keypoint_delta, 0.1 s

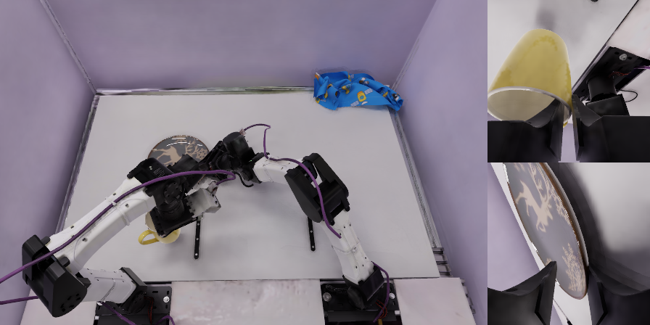R -145 957 561, -72 58 39, 51 82 -28, 33. L -205 822 298, 1 100 -2, 44 -2 -90, 7. Camera 980, -1 85 52, 100 1 0

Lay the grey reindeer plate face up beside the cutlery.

R504505498518529490484474509 L500500500497500506503500494
